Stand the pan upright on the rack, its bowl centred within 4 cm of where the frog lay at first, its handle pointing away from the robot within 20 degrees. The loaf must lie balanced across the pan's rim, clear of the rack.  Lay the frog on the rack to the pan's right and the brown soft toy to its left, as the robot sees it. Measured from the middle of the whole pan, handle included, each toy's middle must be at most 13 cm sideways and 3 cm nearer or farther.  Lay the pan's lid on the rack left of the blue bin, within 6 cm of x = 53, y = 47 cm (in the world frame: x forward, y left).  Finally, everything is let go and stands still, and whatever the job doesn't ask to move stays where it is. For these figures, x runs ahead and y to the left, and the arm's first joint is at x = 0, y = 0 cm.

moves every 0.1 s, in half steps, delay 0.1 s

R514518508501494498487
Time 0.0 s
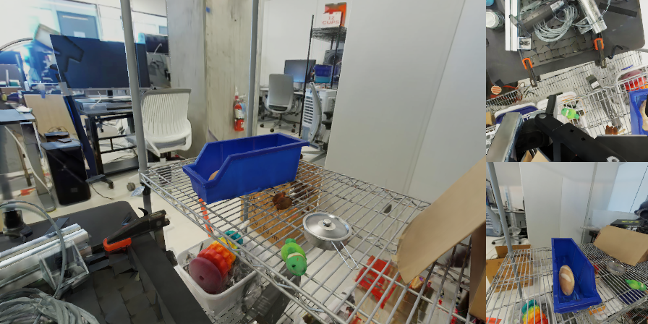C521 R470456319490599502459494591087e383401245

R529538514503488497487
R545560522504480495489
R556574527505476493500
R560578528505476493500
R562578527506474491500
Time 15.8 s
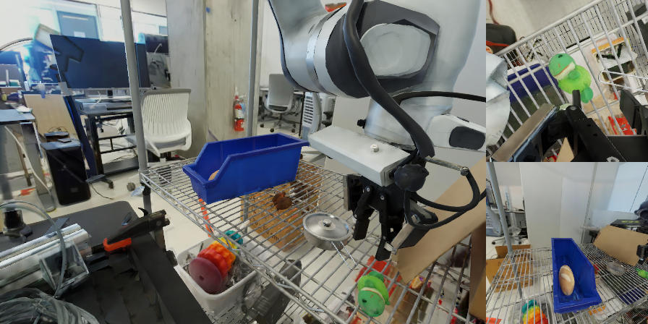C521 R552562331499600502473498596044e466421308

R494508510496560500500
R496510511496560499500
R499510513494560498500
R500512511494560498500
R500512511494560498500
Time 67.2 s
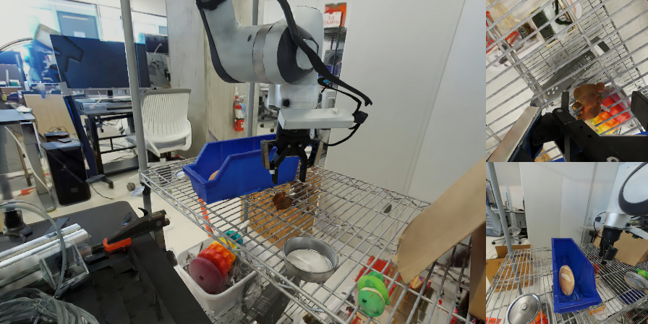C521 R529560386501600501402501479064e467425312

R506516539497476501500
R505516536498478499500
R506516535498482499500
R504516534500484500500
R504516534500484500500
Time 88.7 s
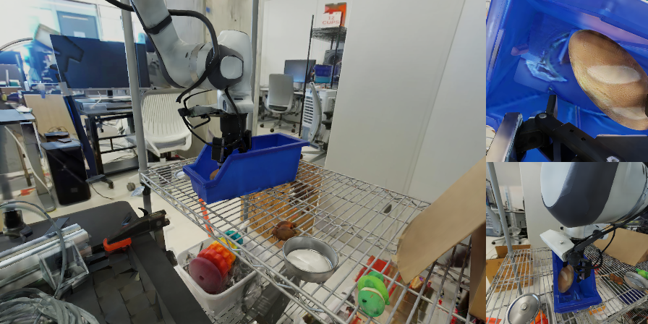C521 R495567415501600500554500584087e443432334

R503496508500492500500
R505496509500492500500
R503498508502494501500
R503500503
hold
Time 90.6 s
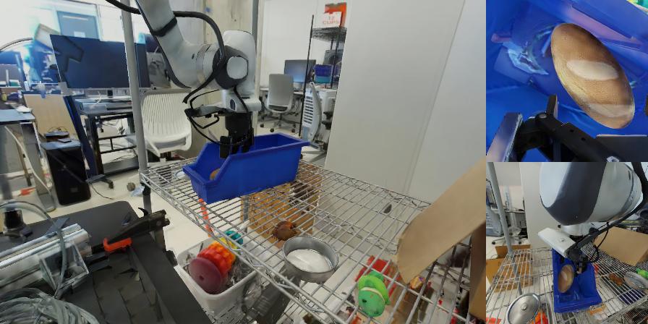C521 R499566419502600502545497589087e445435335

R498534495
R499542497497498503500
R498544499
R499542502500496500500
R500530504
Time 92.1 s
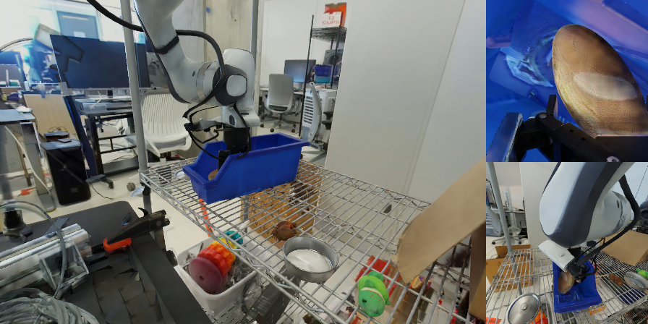C521 R497576418500600499542501591087e446441337

R495494491503490499460
R493492491502484501460
R495490491500482500460
R497490492500484500460
R497492492500488500460
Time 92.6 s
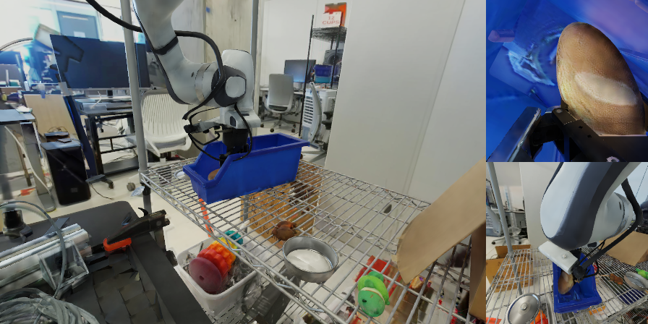C521 R497576418501600500535500594065e446440337

R497470492500492500460
R497448492500496500460
R495410491
R494378489
R491356484
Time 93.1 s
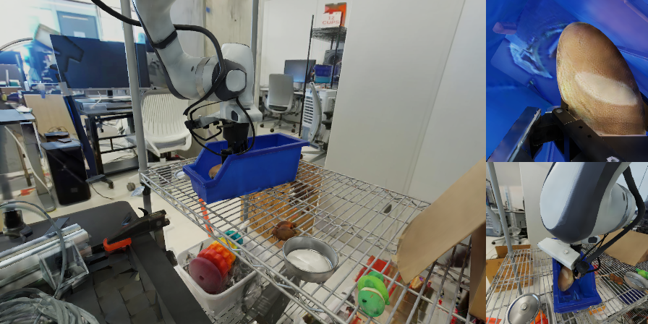C521 R498571419502600501531498595065e446437335

R487346478
R487348473494500504490
R488354471495502502490
R489384470495502502490
R488408471493502501490
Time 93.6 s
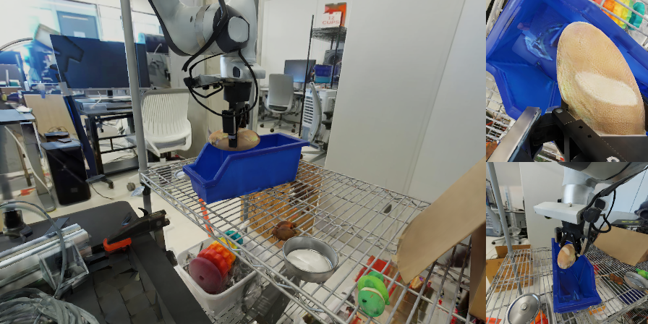C521 R498545420501600503530497595065e443424328

R488446471493502501490
R489472474493502501490
R490490477493502501490
R491496479493502501490
R492494482494502500490
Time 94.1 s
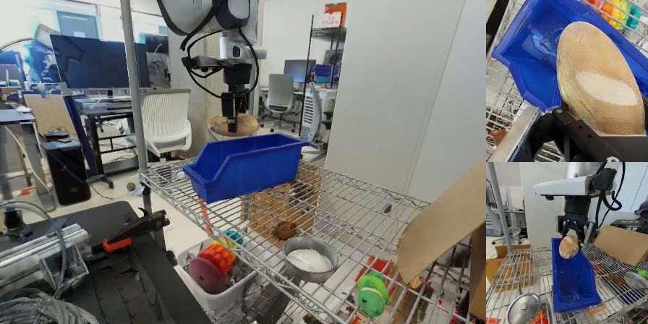C521 R497537419501600503530497595065e442419324

R493492484494502500490
R494490487
R495490491
R498492495
R499496497
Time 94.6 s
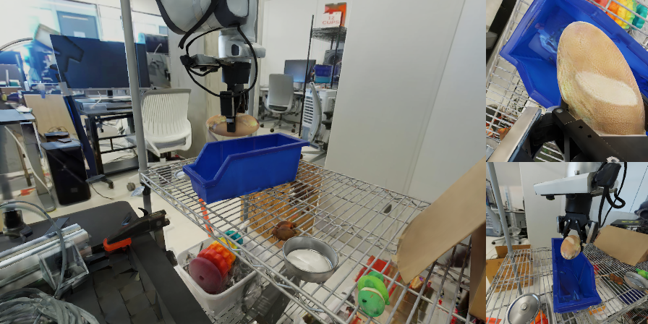C521 R496536417501600500530500595065e441418324

hold
hold
hold
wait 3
R513502477500492500490
R526502452500482500490
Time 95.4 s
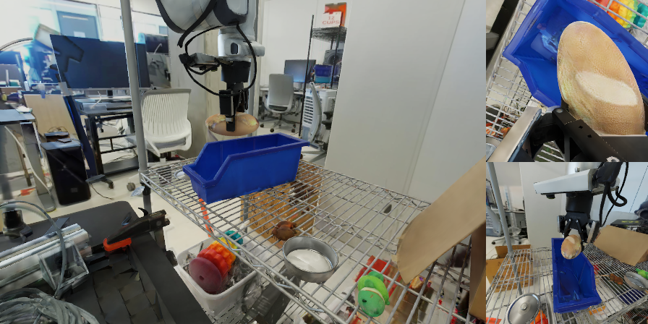C521 R496536416501600500531500595064e441418324

R538502427502474501490
R547498415504468501490
R551496411506466500490
R538494433506472500490
R533496434506472500490
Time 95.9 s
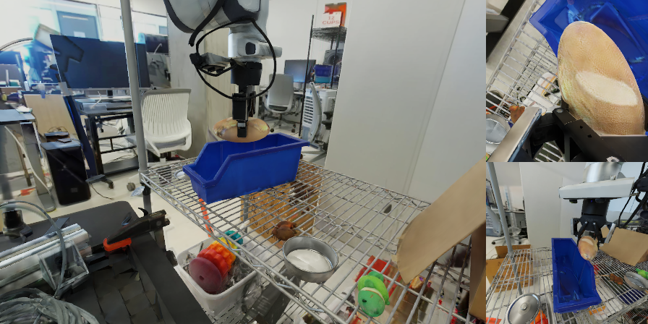C521 R503537403500600497518503598064e443414319

R532498435507470499490
R538502427507466499490
R533502440507472499490
R534506436507472499490
R536508437507472499490
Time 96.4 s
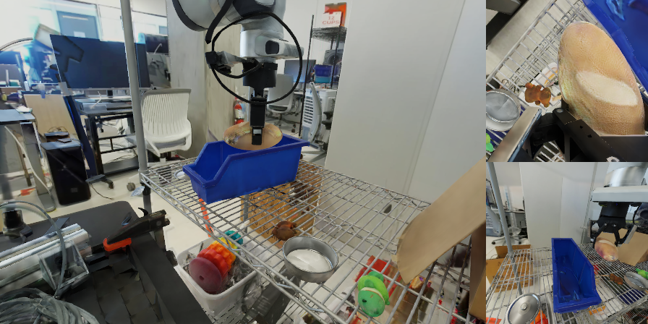C521 R510537389500600497503503600064e445410313

R539514429507470499490
R533512444505476498490
R536518443505476498490
R538522442508478497490
R541528435508476497490
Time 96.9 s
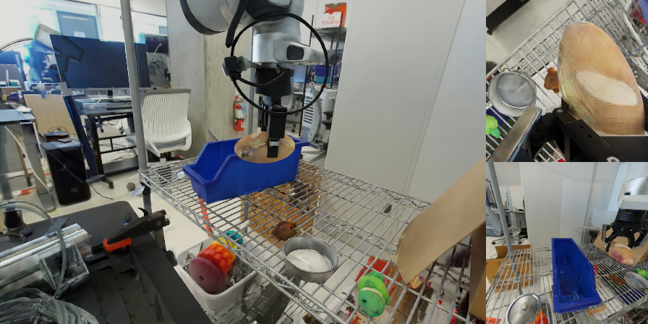C521 R516540377499600497490503599064e447408309

R536524448508480497490
R537526446507480499490
R537528446507480499490
R542534439507478499490
R536530454507482499490
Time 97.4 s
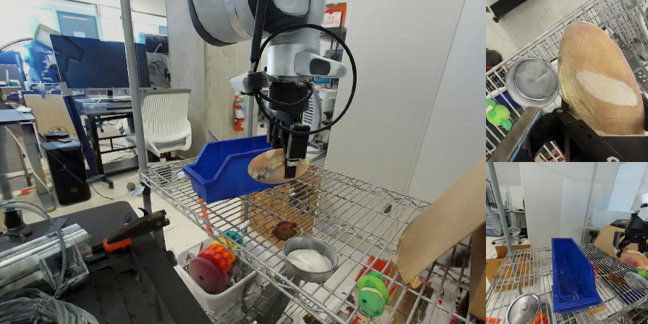C521 R522546364499600497479503598064e450408306

R538534453508482497490
R541538452508482497490
R546546445508480497490
R541540456507482499490
R542550459507484499490
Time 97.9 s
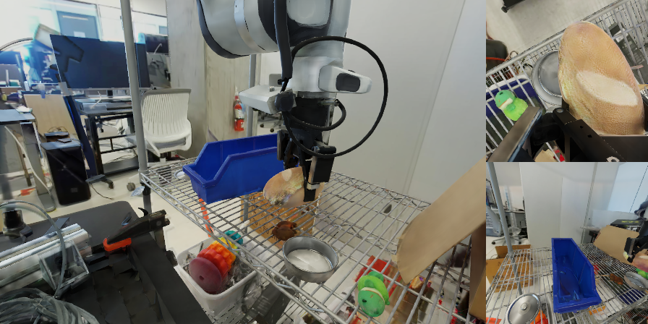C521 R528551351499600497470502595064e454409303

R539556466507484499490
R538560470508484497490
R533552481508488497490
R526552495508492497490
R520550508508494497490
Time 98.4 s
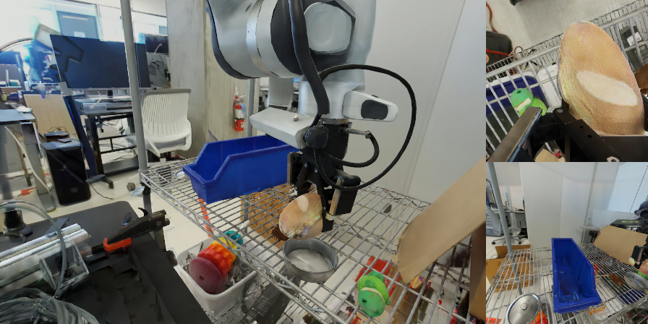C521 R532558342499600497463503593064e459412302

R517548516508496497490
R517546516508496497490
R519540516507498499490
R522532515507498499490
R524528516508498497490
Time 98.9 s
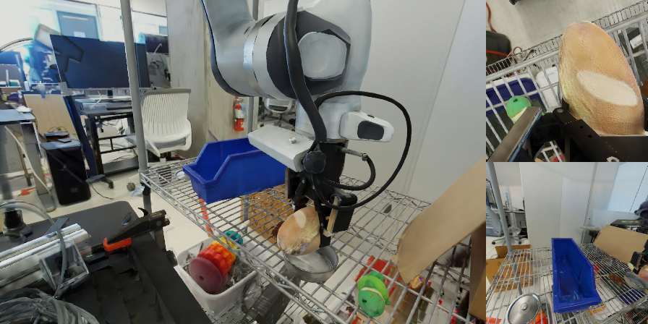C521 R531565341499600497462503592064e462415304

R526528517508498497490
R525530519508498497490
R525532519508498497490
R525528519508498497490
R526522517508498497490
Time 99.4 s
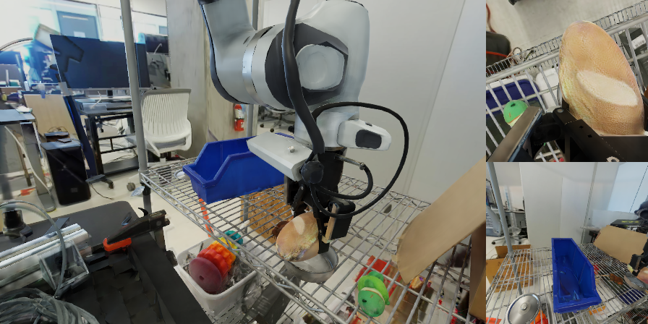C521 R531567341499600497462503593063e463416305

R526518517508498497490
R526514517508498497490
R525514519508498497490
R525514519508498497490
R522512515507498499490
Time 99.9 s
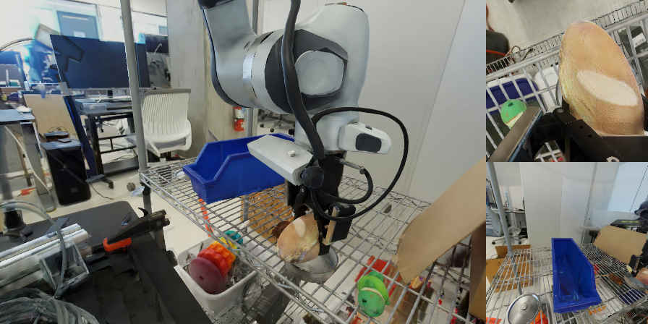C521 R532568342500600498462502592063e464417305

R516510509
R509506504
hold
hold
R495496502
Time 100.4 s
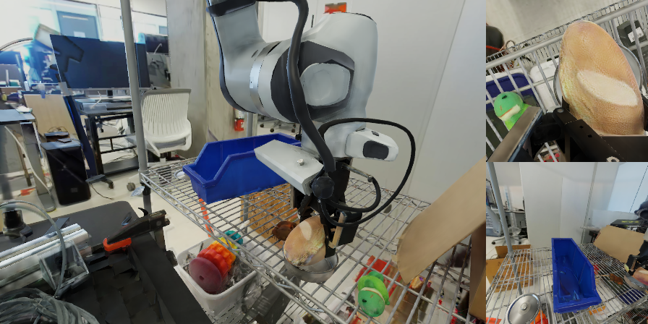C521 R535570343500600501461500592063e466419305

R496496500
R496496499
R497496497
R497496497
R497496497
R497496497
R497496497
R497496497498500499524
R497496497498500499524
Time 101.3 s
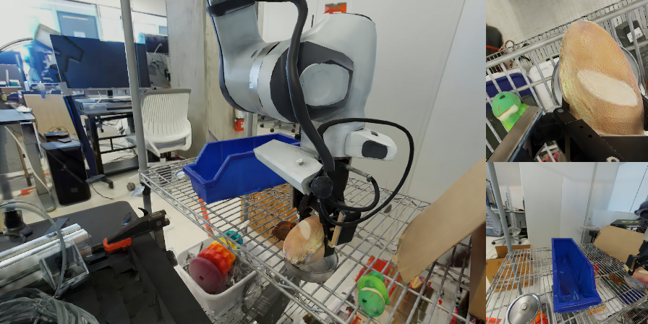C521 R535570343500600501461499592063e466419305

R497496497498500499525
R497496497498500499518
R497496497498500499510
R496498499
R496498499
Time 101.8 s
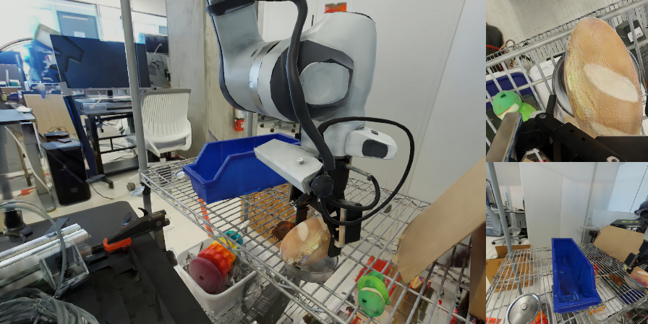C521 R535570343501600501461500592087e466419305

R496500499
hold
hold
hold
hold
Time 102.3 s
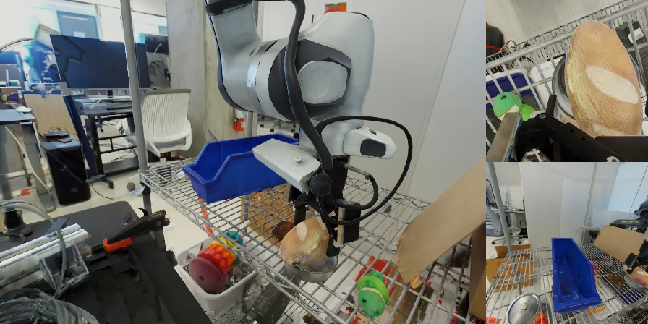C521 R534570343501600500461500592087e466419305

hold
R500480500
R500458500
R500422500
R496392499
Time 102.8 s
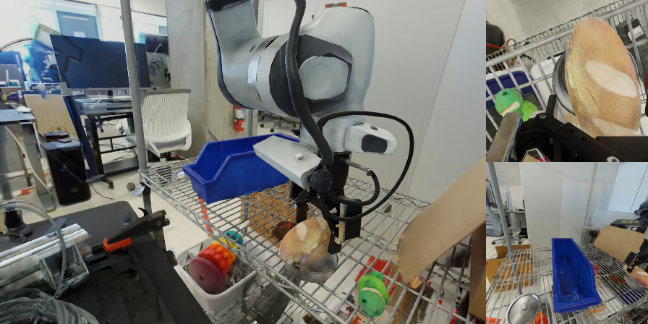C521 R535568343502600501461500592087e464417304

R496370499
R496360499
R496362500
R497370501
R497398501
